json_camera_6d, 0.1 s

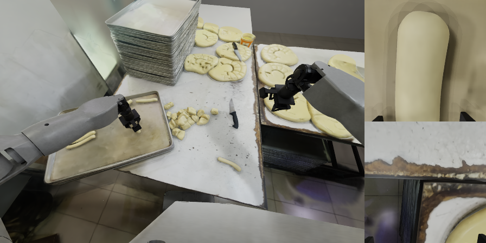R 459 -88 643, 6 38 92, 12 -92 37, 65. L -302 19 795, -1 51 86, -78 53 -33, 50. Base. Head 2 60. Camera 765, 0 -50 -87
{"right": {"position": [0.459, -0.088, 0.643], "rotation": [-0.991, -0.093, 0.101, 0.124, -0.919, 0.375], "gripper": 0.065}, "left": {"position": [-0.302, 0.019, 0.795], "rotation": [0.626, 0.674, -0.393, -0.780, 0.534, -0.326], "gripper": 0.050}, "base": [0.000, 0.000, 0.000], "head": [0.042, 1.054]}

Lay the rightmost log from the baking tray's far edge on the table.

{"right": {"position": [0.459, -0.088, 0.643], "rotation": [-0.991, -0.092, 0.101, 0.124, -0.919, 0.375], "gripper": 0.067}, "left": {"position": [-0.298, 0.007, 0.773], "rotation": [0.629, 0.667, -0.399, -0.777, 0.540, -0.323], "gripper": 0.051}, "base": [0.000, 0.000, -0.001], "head": [0.040, 1.054]}
